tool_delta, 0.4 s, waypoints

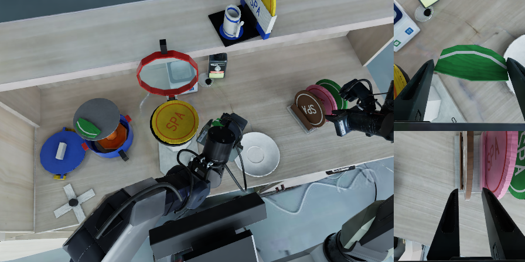R 381 652 300, -29 79 53, 88 0 48, 22. L 74 641 250, 26 56 79, 86 23 -45, 74. Camera 792, 0 93 36, 100 0 0

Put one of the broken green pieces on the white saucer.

R500500500500500500501 L476597556491502487495
